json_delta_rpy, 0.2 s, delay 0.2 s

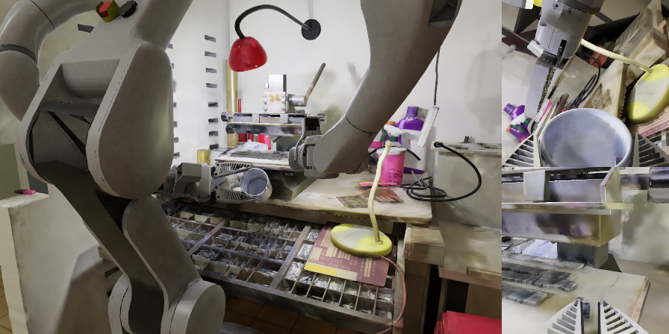R 322 -176 146, 90 40 -18, 40 -91 0, 13. L 180 -73 84, 63 -77 -9, -46 -27 -84, 83. Camera -619 -460 320, 88 43 -21, 43 -90 -1

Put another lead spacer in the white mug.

{"right": {"position": {"x": -2.7, "y": 2.4, "z": -5.9}}, "left": {"grip": 0.35}}
